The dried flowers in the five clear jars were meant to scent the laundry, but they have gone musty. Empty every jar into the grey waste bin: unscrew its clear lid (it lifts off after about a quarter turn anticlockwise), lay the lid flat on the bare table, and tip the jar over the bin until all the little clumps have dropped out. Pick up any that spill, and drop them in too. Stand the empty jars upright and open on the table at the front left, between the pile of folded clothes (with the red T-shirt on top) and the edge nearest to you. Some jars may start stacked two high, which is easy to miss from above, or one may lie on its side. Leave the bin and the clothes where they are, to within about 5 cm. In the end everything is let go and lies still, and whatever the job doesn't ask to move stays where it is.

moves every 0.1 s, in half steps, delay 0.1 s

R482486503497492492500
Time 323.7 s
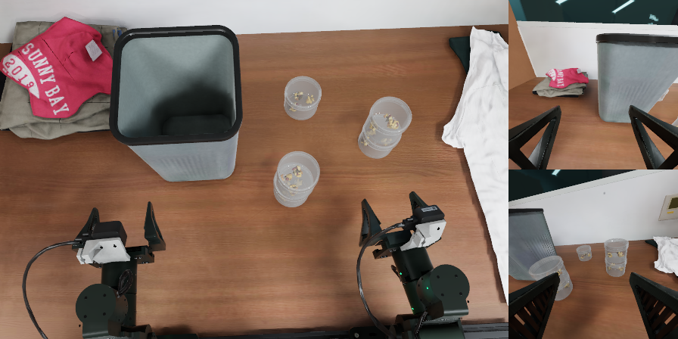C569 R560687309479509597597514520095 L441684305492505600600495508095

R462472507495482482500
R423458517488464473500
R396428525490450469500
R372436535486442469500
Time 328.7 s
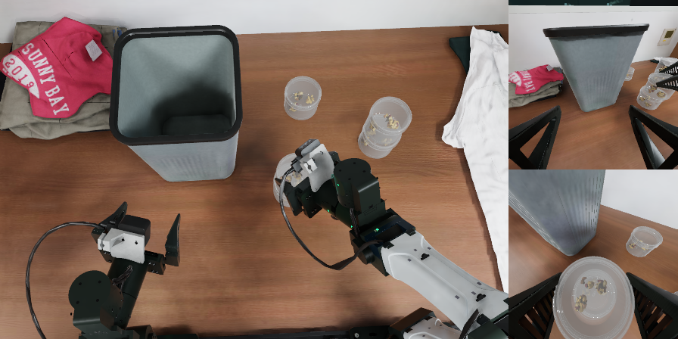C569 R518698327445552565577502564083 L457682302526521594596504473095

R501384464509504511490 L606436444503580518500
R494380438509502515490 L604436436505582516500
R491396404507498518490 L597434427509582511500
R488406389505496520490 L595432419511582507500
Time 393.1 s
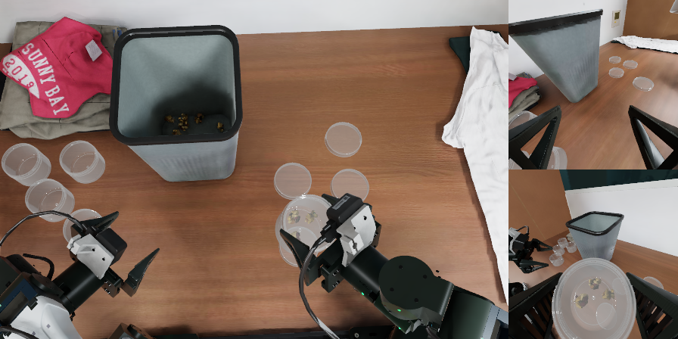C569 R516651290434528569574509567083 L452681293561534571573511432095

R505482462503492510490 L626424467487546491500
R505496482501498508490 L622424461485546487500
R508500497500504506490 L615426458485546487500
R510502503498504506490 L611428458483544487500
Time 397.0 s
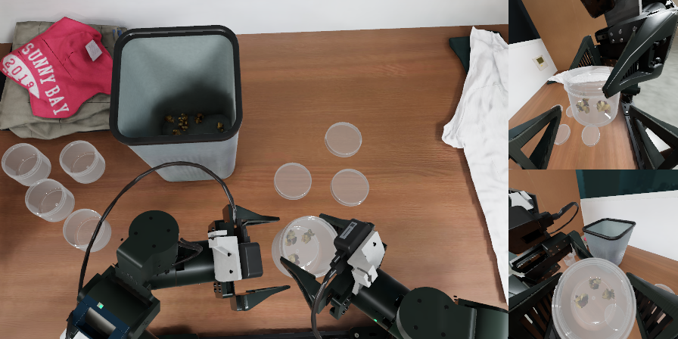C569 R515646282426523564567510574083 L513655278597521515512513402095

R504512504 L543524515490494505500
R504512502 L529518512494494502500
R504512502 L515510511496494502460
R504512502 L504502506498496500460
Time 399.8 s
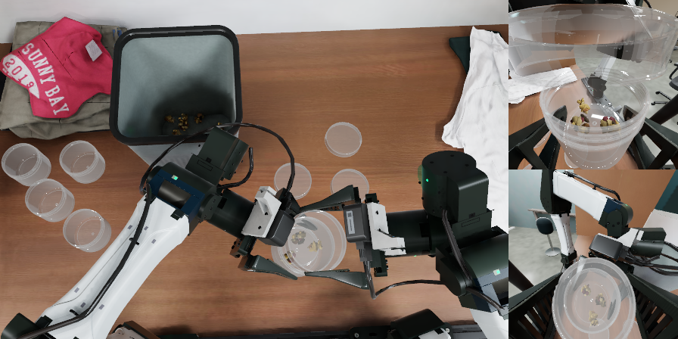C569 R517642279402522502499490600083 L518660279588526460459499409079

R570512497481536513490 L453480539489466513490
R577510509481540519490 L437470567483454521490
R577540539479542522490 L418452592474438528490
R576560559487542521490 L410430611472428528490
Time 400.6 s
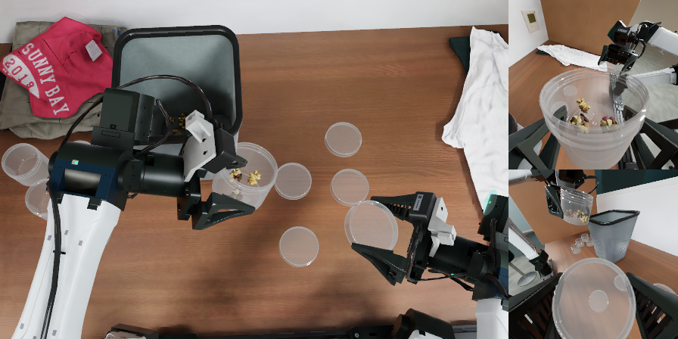C569 R542665292412521543546513588083 L494644306591541508522470407079

R525668518499500480490 L423426632444444478490
R523670512496498478490 L423438636440446472490
R523670506496496476490 L427450631431448465490
R520670503496496474490 L431458623425450461490
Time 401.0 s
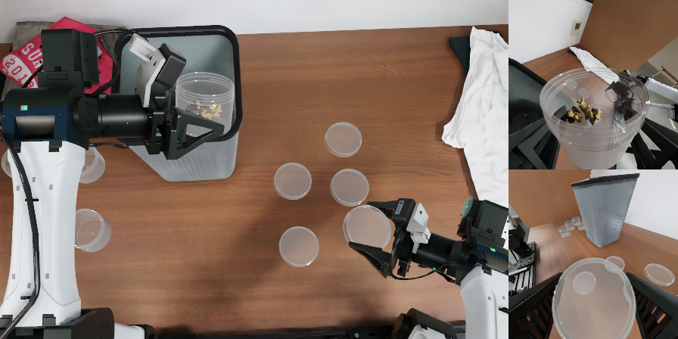C569 R546689297415530543547509588083 L483636327589539524543448426079

R516662495496494476490 L448466588411452456490
R511650489495496480490 L462474557398452451490
R505624482493498488490 L480476524386452448490
R498600478492498495490 L488474507380452446490
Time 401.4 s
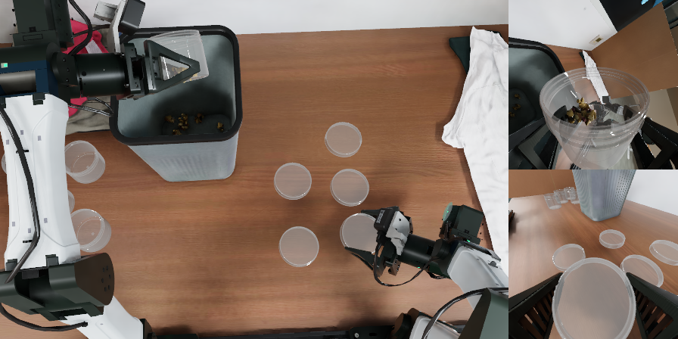C569 R550718299419543541545500589083 L475634342588536531544413477079

R494568476492500501490 L492478503376452447490
R492548478492500505490 L492480503374452447490
R492526478494500504490 L492484503374452447490
R493514480494500506490 L492486503376452447490
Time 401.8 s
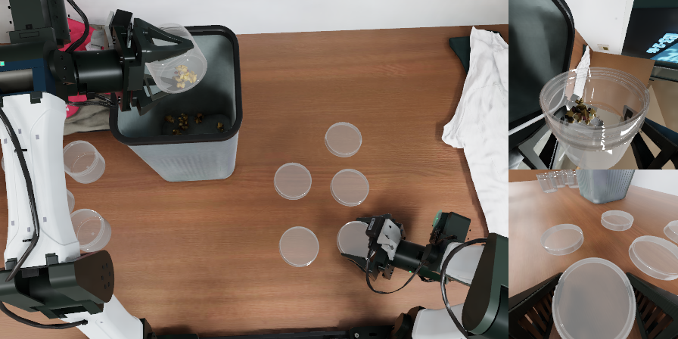C569 R550727298420545539545502589083 L475632343588535531521411541079

R493504484498500504514 L492490503395460455490
R495502484498502504513 L494494502413466464490
R500490496502500504512 L494500502442478476490
R507478508506500502500 L494504502463486485490
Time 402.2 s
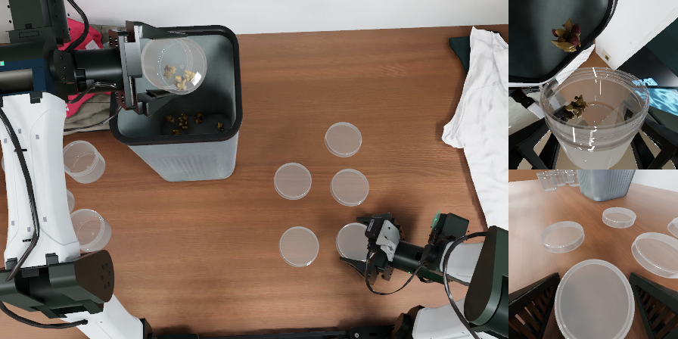C569 R550728298420545539545502589094 L475632343588535531497438579079

R509452507508498501500 L494506504479492491490
R513428509512498499500 L494508504488496495490
R512410505512500499500 L494506504494498498490
R510400505512500499500 L494506504
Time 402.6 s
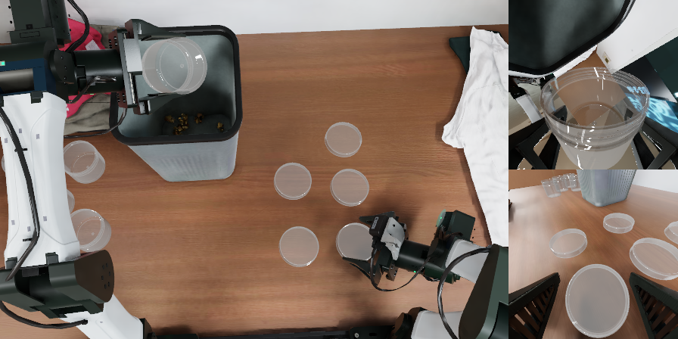C569 R550721297419545537544505590094 L475633343588535531493444583079

R507414508512500501500 L492504505
R505430510512500501500 L492504505
R502458506508500501500 L492504505
R500472506508500501500 L494504504
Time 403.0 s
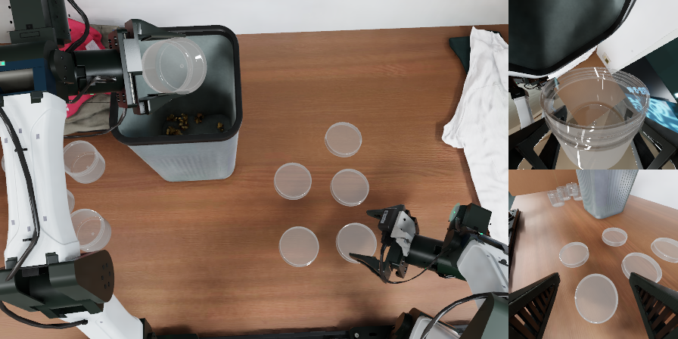C569 R551709297419545538544504590094 L475633343588536531493444583079

R500482506506500504500 L494504504
R500486504506500504500 L494504504
R500486504504500504500 L492504505
R500486502504502504500 L492504505
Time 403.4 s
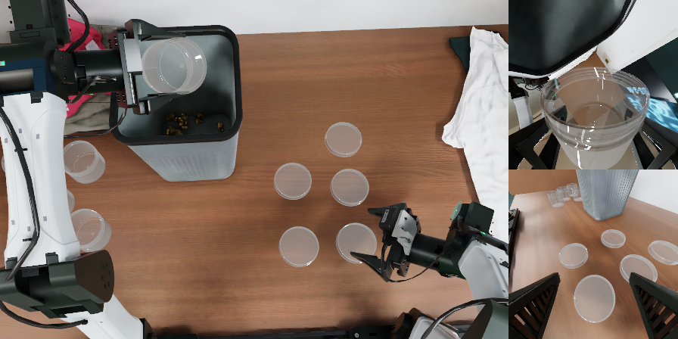C569 R551708297419545538543502590094 L475633343588536531493444583079

R500486504504502504500 L492504505
R500488502504502504500 L494504504
R500488502504502504500 L494504504
R500488502504502504500 L494504504
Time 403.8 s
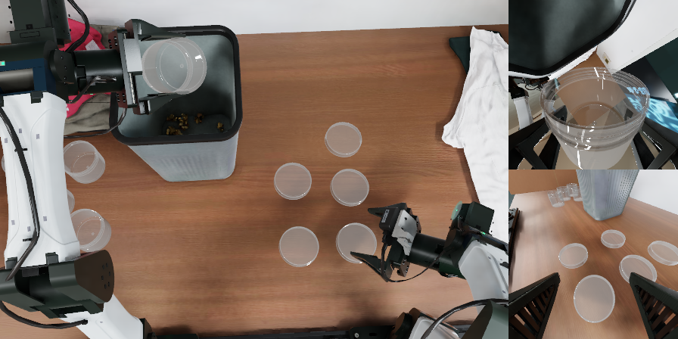C569 R551708297419545538543501590094 L475633343588536531493445583079

R500488502504502504500 L492504505
R500488502 L492504505
R500488502 L496502502
R498490502 L496502502
R498490502 L496502502
R498494500 L496502502
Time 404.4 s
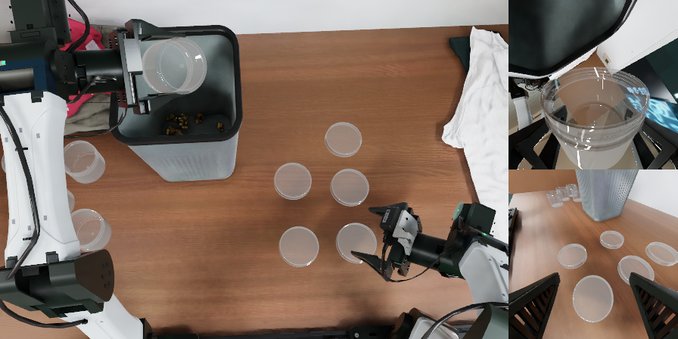C569 R551707298420545539544500590094 L475633343588536531493445583079

R498494500 L496500502
R498494500 L496502502
R498496500 L496500502
R498496500 L496498500
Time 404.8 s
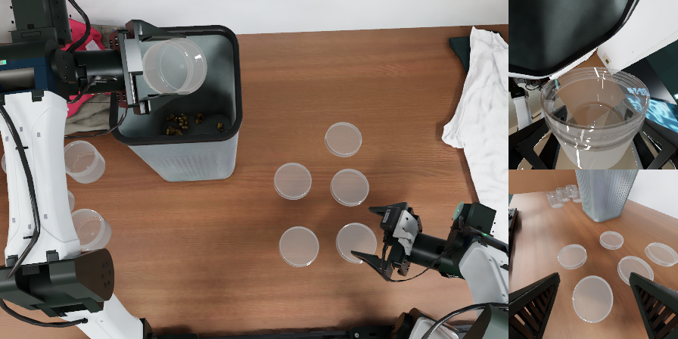C569 R551707298420544539544500590094 L475634344588536531493445584079

R498496500 L496498500
R498496500 L496498500
R498496500 L496498500
R498496500 L496498500
L496498500
L498496502
